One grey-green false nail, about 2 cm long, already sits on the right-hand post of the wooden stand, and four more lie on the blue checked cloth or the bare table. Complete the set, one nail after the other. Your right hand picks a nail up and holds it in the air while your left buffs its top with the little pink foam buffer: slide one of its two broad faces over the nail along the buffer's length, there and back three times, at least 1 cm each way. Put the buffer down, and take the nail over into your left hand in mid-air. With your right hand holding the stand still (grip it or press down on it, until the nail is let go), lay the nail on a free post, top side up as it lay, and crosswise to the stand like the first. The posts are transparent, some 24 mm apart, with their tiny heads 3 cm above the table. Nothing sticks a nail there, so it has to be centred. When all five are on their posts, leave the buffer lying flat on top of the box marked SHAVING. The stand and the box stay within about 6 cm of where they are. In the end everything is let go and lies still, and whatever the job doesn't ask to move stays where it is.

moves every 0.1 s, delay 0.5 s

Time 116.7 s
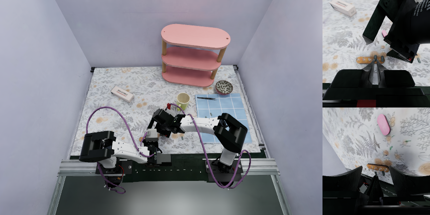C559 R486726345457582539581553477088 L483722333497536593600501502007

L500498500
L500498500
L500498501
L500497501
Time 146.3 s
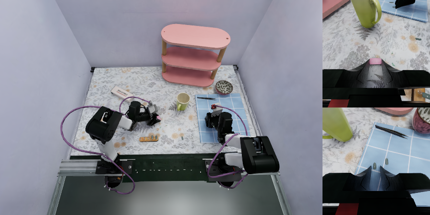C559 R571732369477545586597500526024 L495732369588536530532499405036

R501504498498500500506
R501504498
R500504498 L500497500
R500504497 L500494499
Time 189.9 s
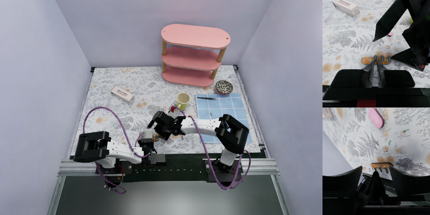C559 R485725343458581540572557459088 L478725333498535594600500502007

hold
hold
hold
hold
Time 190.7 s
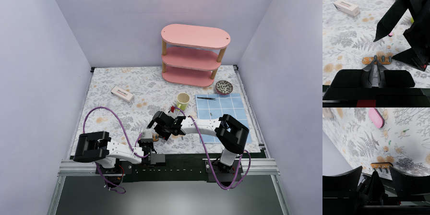C559 R485725343458581540572557459088 L477725333497535594600502502007

L503502501
L503502500
L504501500
L503501501
L504500501
L504500501
L503500501
L503500501
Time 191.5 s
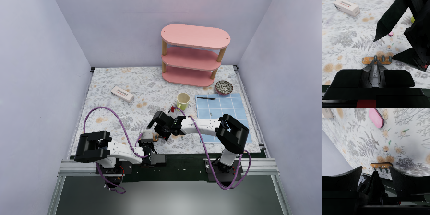C559 R485725343458581540572557459088 L477725333497535594600502502007

L503500500
L503500500
L503500501
L503500501
L503500501
L503500500
L503500500
L503500500
L502500501
L502500501
L503500501
L502500500
L502500500
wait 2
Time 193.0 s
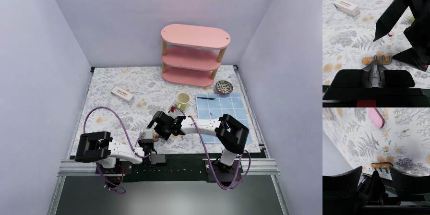C559 R485725343458581540572557460088 L477725333497535594600502502007

hold
hold
hold
hold
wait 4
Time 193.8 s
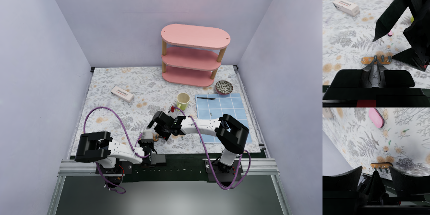C559 R485725343458581540572557460088 L477725333497535594600501502007

L498500500500502505500
L496500500500503508500
L496500500500502507500
L497500500500501503500
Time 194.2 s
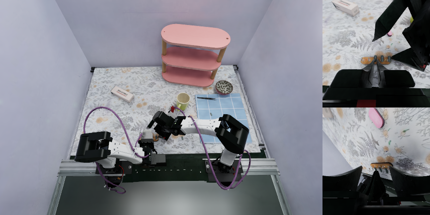C559 R485725343458581540572557460088 L478725333498535594600500502007

L498500500
hold
hold
hold
hold
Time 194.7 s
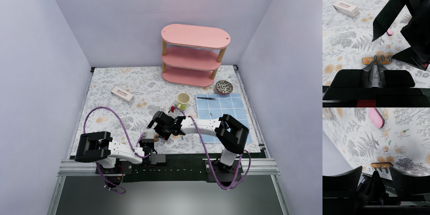C559 R485725343458581540572557460088 L477725333498535594600505500007

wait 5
R500502500
R500504499499500499500
R500505499
R500506498498499499500
R500504498
R499503498
R499503498
R499503497
R500504497498499500500
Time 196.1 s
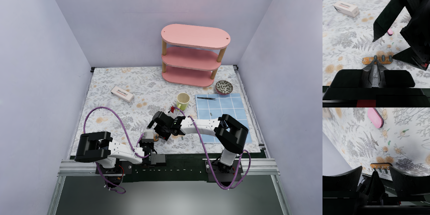C559 R485726343459582540572556459088 L477725333498535594600506500007

R500504497
R501506497
R501506497498499499500
R501505497
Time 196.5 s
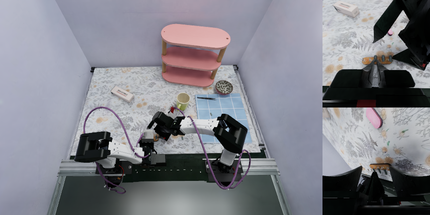C559 R485727343459582540572556459088 L477725333498535594600505500007

R501506497
R502507496498499498500
R502508496497499498500
R500500500500500500500
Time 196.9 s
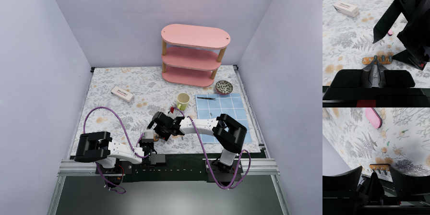C559 R485727343459582540573555459088 L477725333498535594600505500007

hold
hold
hold
L501500501500499497500
L502500501500498494500
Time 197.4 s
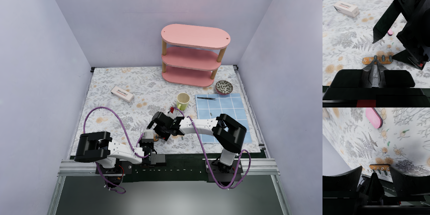C559 R485727343459582540572556459088 L477725333498535594600505500007

L502500501500498495500
L502500500500499496500
L503500500500499497500
L503500500500499497500
L502500500500499497500
L502500500500499497500
L503500500500499497500
L503500500500499497500
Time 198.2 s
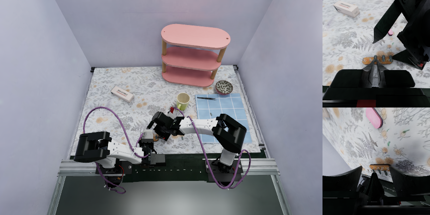C559 R485727343459582540572556459088 L477725333498535594600505501007

L503500500500499497500
L502500500500499497500
L502500500500499497500
L502500500500499497500
L502500500
L502500500
L502500500
L502500500
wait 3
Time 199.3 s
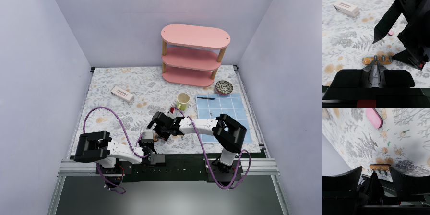C559 R485727343459582540572556459088 L477725333498535594600504501007

hold
L502500500500499497500
L502500501500498494500
L501500501500498496500
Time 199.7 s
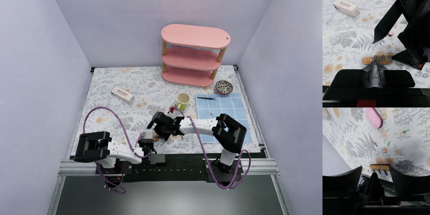C559 R485727343459582540572556459088 L477725333498535594600503501007

hold
hold
hold
hold
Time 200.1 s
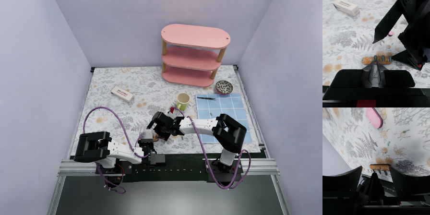C559 R485727343459582540572556459088 L477725333498535594600501502007

hold
hold
hold
R501502499 L500500500500500501513
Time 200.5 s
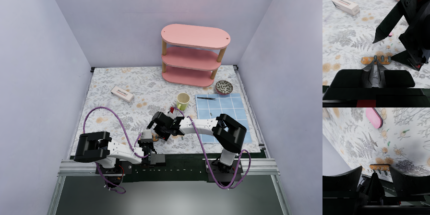C559 R485727343459582540572556459088 L477725333498535594600498503007

R502504499499500498500 L500500500500500500513
R502504499 L500498501501500501511
R502504499 L500496502503500501500
R502504499 L500494503504500501500
R502504499 L500492504506500501500
R502498500500500499500 L500490502505501501500
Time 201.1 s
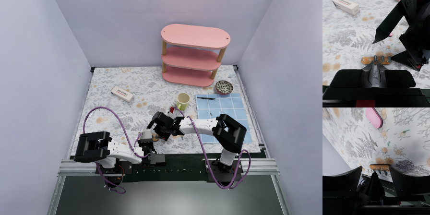C559 R485727343459582540572556459088 L477725334498535594600498503013

R502492502502501501500 L501488499503501501500
R502491502 L501487496
R502490502503501501500 L502485493
R502489503503501501500 L501486493
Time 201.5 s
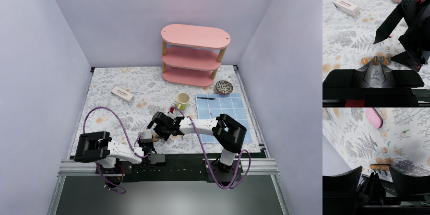C559 R485727343459582540572556459088 L477724334498533594600498503019

R502489503503501501500 L500488492
R502489503502501501500 L499489493
R502489503502501501500 L499489493
R502489503503501501500 L499491493
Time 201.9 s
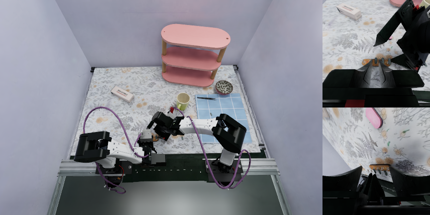C559 R485728343459582540573555459088 L477722334497531595600498504019

R502489503503501501500 L499492494
R502489503503501502500 L499495495
R502489503503501502500 L499497496
R502489503503501502500 L499499497
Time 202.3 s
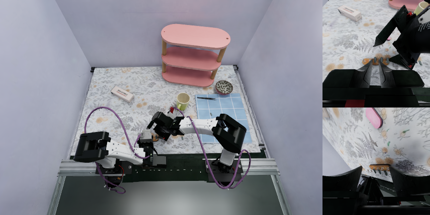C559 R485728343460582540573555459088 L477719333497530595600497504019

R502489503503501502500 L500500497
R502489503503501502500 L501500497
R502490502502501502500 L501500497
R501491502 L501500497
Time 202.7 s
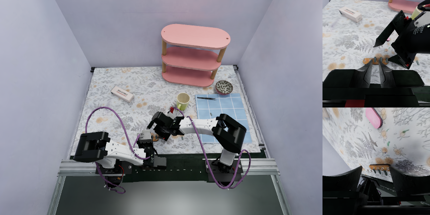C559 R485728343460582540573555459088 L477717332497530595600497504019

R501495501 L501500497
L501500497
L501500497
hold
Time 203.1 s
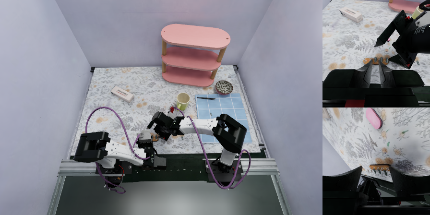C559 R485727344460582541572556459088 L477717332497530595600497504019

hold
hold
hold
R504502502501501498500
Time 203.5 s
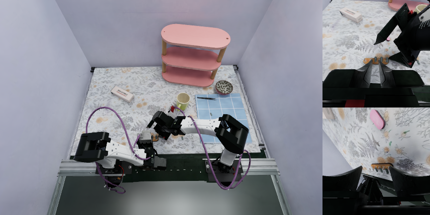C559 R485725344459581542572557460088 L477717331497530596600498503019

R507503504502503497500
R509503507503504496500
R511503508504504495500
R510497508504504496500
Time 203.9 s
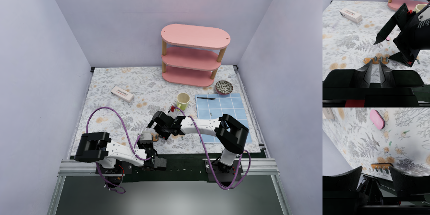C559 R485725344459581542572557460088 L477716331497529596600499503019

R509492507505504497500
R506483506505503500500
R503475505505502503500
R501472504505501505500 L497494503
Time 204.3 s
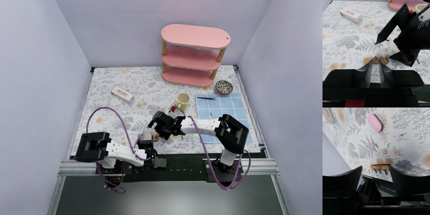C559 R487725345462581544572556459088 L477716331497529596600499503019

R500472503504501506500 L495488506
R507482505503501504500 L495484511
R515493506 L495482515500502499500
R528502510502499497494 L497487516500504500500
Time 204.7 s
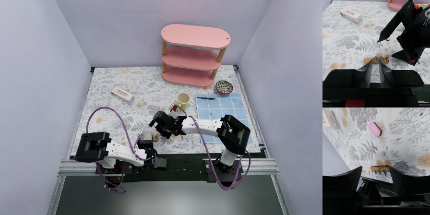C559 R488723347464580548572556460088 L477716331497529596600499503019

R537504514502498494494 L498493514501506502500
R532502513502497495495 L501498510501506504500
R532500511503494493483 L504501509501506504500
R534502508504492490483 L505501509500507503500
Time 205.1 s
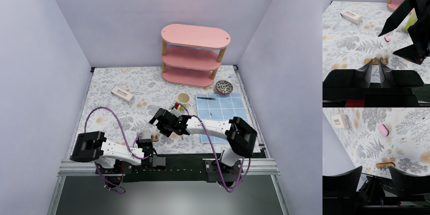C559 R489715347460576552568562462088 L477713332498530595600497503019

R537505508504491488487 L503502510500506502500
R541506509505491486483 L505501510499508500508
R543506510506491485484 L508501511499509499508
R539507508506490485488 L509502510499510500506
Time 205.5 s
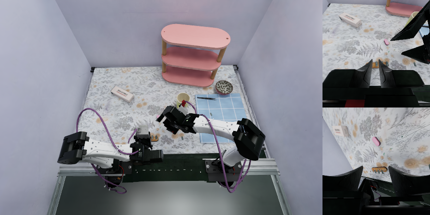C559 R500715352465576555570560462081 L476710335502530595600497499019

R540506509507490484484 L512501512499513499507
R541506511509490483485 L515500513499515499506
R535506510508491485489 L514501513499515498505
R537505512510492485489 L518499515500519498508
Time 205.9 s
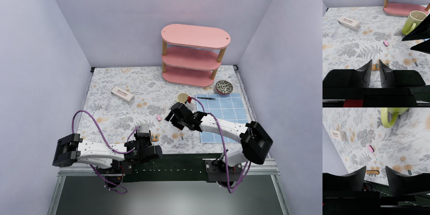C559 R512715355470576558578554469057 L476710338506530595600500494023

R538503514511491485490 L521499516500523497508
R532502514510493488492 L520498514501521497506
R533500517513492488500 L523496514501524496508
R533499519515491488500 L527495514502527496507
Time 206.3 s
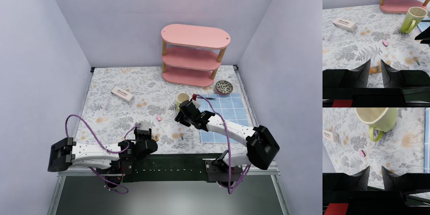C559 R526716358477576561588543480037 L476712342514532594599502485032

R527500517513492489500 L523495512502524495505
R530498519514492489500 L524494512503525495507
R529496522515491490500 L527494510504527495507
R525497519514492492500 L523494510504524495505
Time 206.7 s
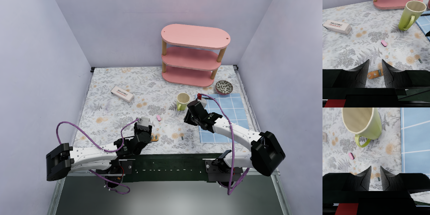C559 R538718361483574565594532487027 L477714347525536590596503472042

R528497520514492492500 L523494510505525495506
R526496520516489492500 L525492510505527495505
R522496519514489494500 L523490510506525495500
R526497520515490494500 L524488512507527494500
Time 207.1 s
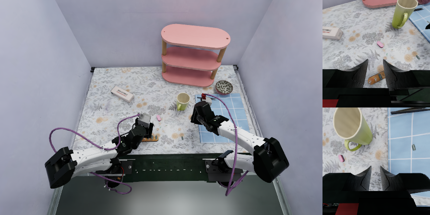C559 R548719363487569571597523495027 L480715351537538584591501459050

R525494522516488494500 L528482514509529492500
R519494520515489495500 L527478515510526491500
R519494520515489496500 L529475518511528491500
R515492521515488496500 L531473520512531491500
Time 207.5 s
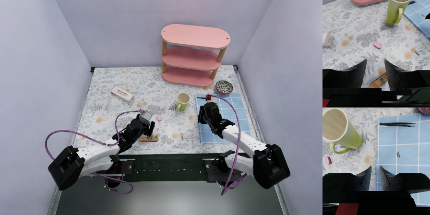C559 R560721366492563577599513500027 L481719354549543576584500445058

R513494520514489497500 L531476524512533491500
R513497518512490498500 L530481525512534492500
R502496515509491499500 L526479515513528492500
R498496513508491501500 L524481513513526492500
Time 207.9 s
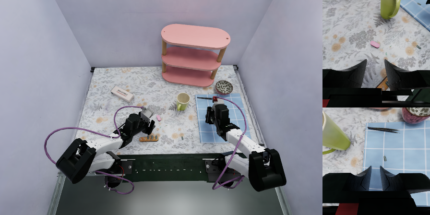C559 R572723369494557582600505504027 L483724357561547564573497432058

R496495512507493501500 L521481511513523492500
R497498510505494502500 L519484515512521492500
R497499508504495502500 L514484513512517493500
R496499508503496502500 L512485509512513493500
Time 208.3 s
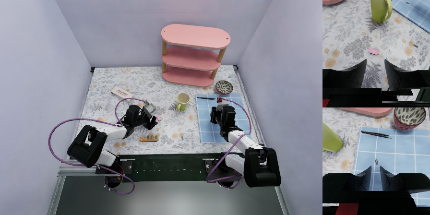C559 R579724371493551586600500508027 L488725364574547548557493418058

R495500507503496502500 L511485507512510493500
R496501507503496502500 L510487508511508493500
R496501506503496502500 L509487509511507493500
R496502506503497502500 L509487508511507493500
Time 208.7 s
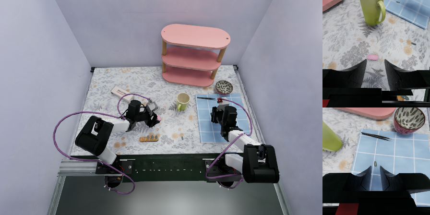C559 R580725373490548587599499512027 L493727367582544535543492410058

R495501506503497502500 L508486508511507493500
R494500506503497502500 L508485508511506494500
R495499506503497502500 L507484507511506494500
R495497506503497502500 L507482507511506494500
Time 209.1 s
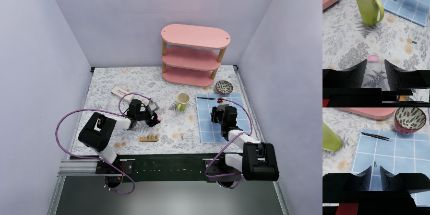C559 R580725373490548587599499512027 L494729368584544533540492409058

R496498506503497502500 L506481507511506494500
R495498505502497502500 L506482506510506494500
R495498505502497502500 L506482506510506494500
R494498505502497502500 L506482506510505494500
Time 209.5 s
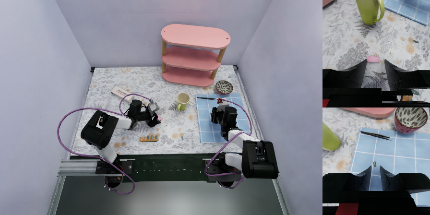C559 R581727373490548587599499512027 L494731368584544532539492408058

R495498505502497502500 L506482506510505494500
R495498505502497502500 L506482506510505494500
R496498505502497502500 L506482505509505494500
R495499505502497502500 L506482505509505494500
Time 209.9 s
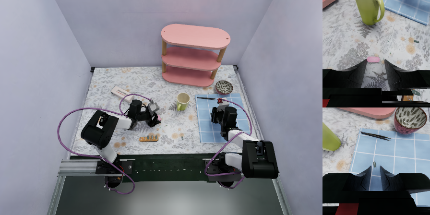C559 R581726374490548587599499512027 L494730368584543532539493408058

R495498505502497502500 L505484505509505494500
R495498505502497502500 L505485505508505495500
R495498505502497502500 L504485505508504495500
R495498505502497502500 L504487504507504496500
R495498505502497502500 L503487504507504496500
R495498505502497502500 L503487504507504496500
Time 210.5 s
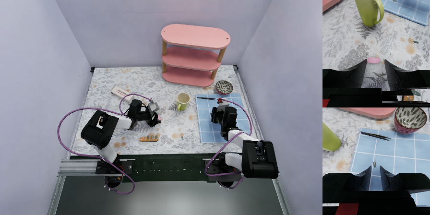C559 R581726374490548587599499512027 L495730368585542532538494408058

R495498505502497502500 L504487504507504496500
R495498505502497502500 L504487504507504495500
R496497504502498501500 L503487504507503495500
R498496503 L503487504507503495500
R499496503 L503488504506503496500
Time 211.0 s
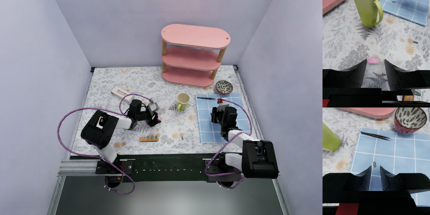C559 R581726374490548587599499512027 L495729369585541532537495407058

R499497502 L503489503506503496500
R499497502 L503489503506503496500
R500497502 L503489503506503496500
R500498502 L503489503506503496500
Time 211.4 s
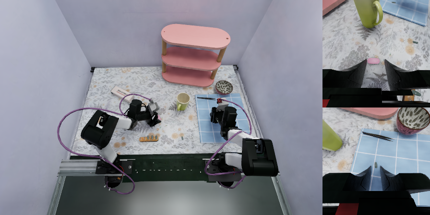C559 R580727374487547587599500514027 L495729369586541532537495407058

R500501502501498501500 L502492504506503496500
R499503502501497501500 L502494504506503496500
R500507502501496500500 L501498505505503497500
R499508501501495500500 L500500504504503497500
R499507501501494500500 L499501504504503497500
R499506501502494500500 L500499504505503497500
R499504502502494500500 L500498504506503497500
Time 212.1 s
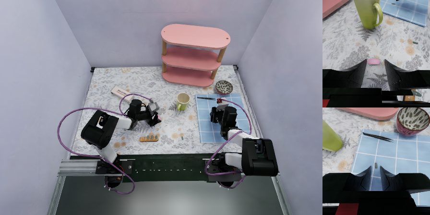C559 R579727375486547587599501515027 L495728369586539532537496407058

R498504501502493500500 L501498504506503497500
R498504501502495500500 L501498503505503497500
R498503501502496500500 L501498502505503497500
R497503501 L501497501505503497500
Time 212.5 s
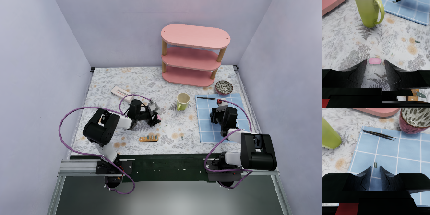C559 R580730375483547587598501519027 L495731370586540532536495407058

R498502501 L500497500504503498500
R498502500 L500497500504502498500
R499502499 L500497499503502498500
R499502498 L500497499503502498500
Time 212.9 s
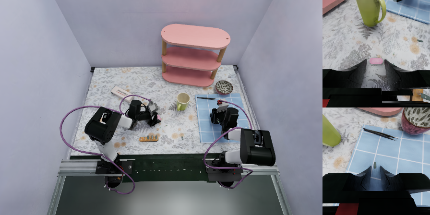C559 R580731375480547586597501522027 L495732371586539532536496407058

R499501498 L500497499503502498500
R499502498 L500497499503502498500
R499502498 L500497499503502498500
R499502498 L500497499503502498500
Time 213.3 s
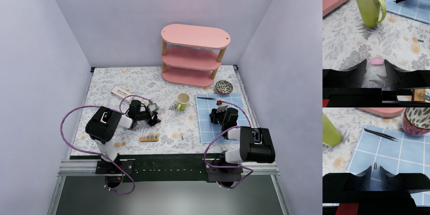C559 R580732376479545587597501524027 L495732371587538532536497407058

R499502498 L500497499503502498500
R499502499 L499498498502502499500
R499502499 L499499498
R499502499 L500499498
R499501499 L500499498
R499502499 L500499498
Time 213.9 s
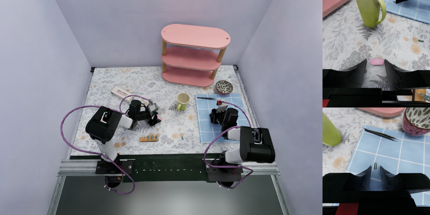C559 R580732375478545587597500524027 L495732372587537532535498406058

R500502499 L500499498
R500501499 L500499498
R499501499 L500499498
R500501499
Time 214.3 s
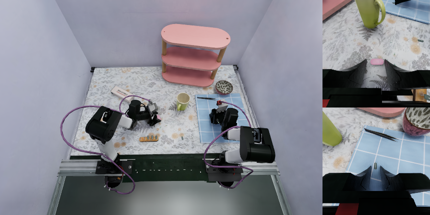C559 R580732375478545587597500524027 L495732371588536532534499406058

R500502499
R500502499
hold
R500501499
hold
R500501499
R500501499
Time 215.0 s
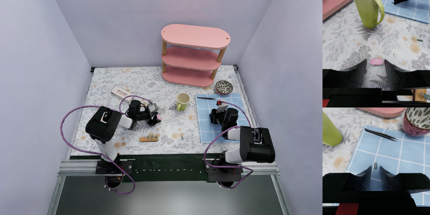C559 R579732375478545587597501524027 L495732371588536531534499406058

hold
R500503498 L499499500501500500470
R500504497498500500500 L500499500501500500470
R500504497498500500480 L500499500501500499477
R500504497498500500480 L500498501501500499493
R500504497498500500486 L500498502501500499493
R500504497 L500497502501500499493
R500504497 L501497502
